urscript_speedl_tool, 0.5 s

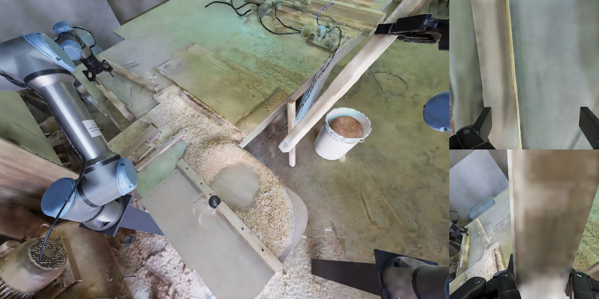R 378 285 488, -57 34 75, 78 51 36, 42. L -809 656 925, -2 100 4, 76 -1 65, 87. Camera 716, -10 86 50, 99 11 0

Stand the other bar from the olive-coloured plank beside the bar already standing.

speedl(in_tool([0.000, 0.000, 0.000, 0.00, 0.00, 0.00]), a=5) # right
rq_move(195) # right
speedl(in_tool([0.008, -0.046, 0.005, 0.02, -0.04, -0.08]), a=5) # left
rq_move(1) # left
